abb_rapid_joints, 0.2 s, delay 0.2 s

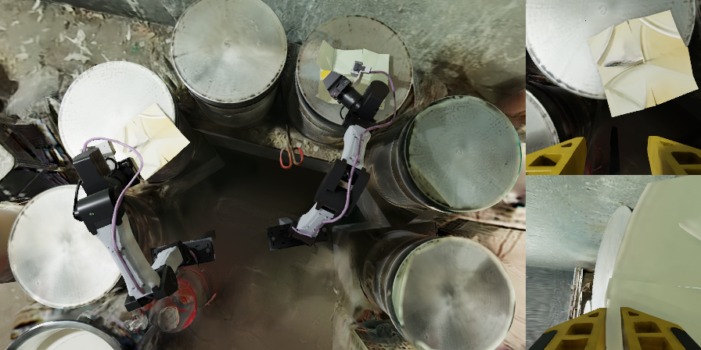R joints -35 115 73 14 -65 47, 481 -353 977, 83 53 -20, 0 -35 -94, 9. L joints 12 81 103 -86 0 -3, 280 259 1118, 42 9 -90, 25 -97 2, 39. Camera 132 -79 2111, 7 -3 -100, -17 -98 2
T_ROB_R: MoveAbsJ [-34.8,115.5,73.4,13.9,-64.8,47.2], vmax, fine, tool0;
T_ROB_R: g_MoveTo 8.7;
T_ROB_L: MoveAbsJ [11.6,80.5,102.6,-86.1,-0.4,-2.7], vmax, fine, tool0;
T_ROB_L: g_MoveTo 39.4;

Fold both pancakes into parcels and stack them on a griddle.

T_ROB_R: MoveAbsJ [-37.4,118.7,69.6,51.7,-72.5,78.0], vmax, fine, tool0;
T_ROB_R: g_MoveTo 0.0;
T_ROB_L: g_MoveTo 39.8;
